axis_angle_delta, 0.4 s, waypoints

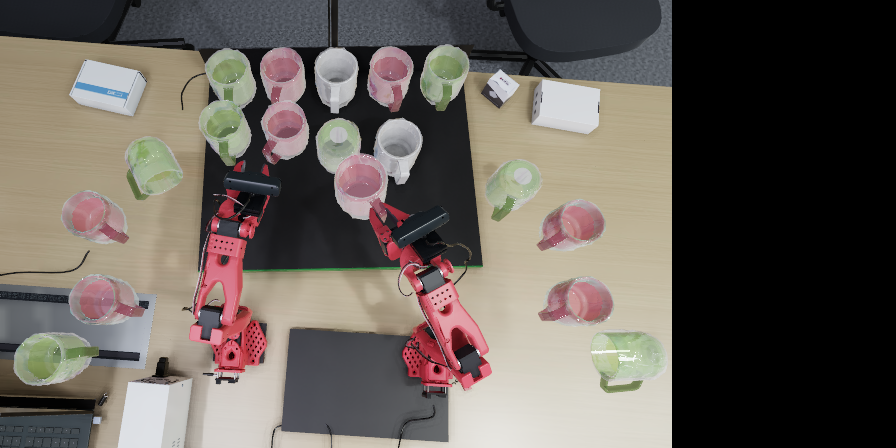R 213 -56 210, 76 46 -46, 51 -86 -1, 13. L 291 162 181, 84 -9 -53, -12 -99 -1, 35. Camera 2 0 919, 25 1 -97, 6 -100 0

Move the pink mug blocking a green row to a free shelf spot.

right position: -5.2 2.4 -4.5; rotation: -0.01 -0.01 1.00 11.2; gripper: 0.0
left position: 0.0 0.2 0.1; gripper: 3.6
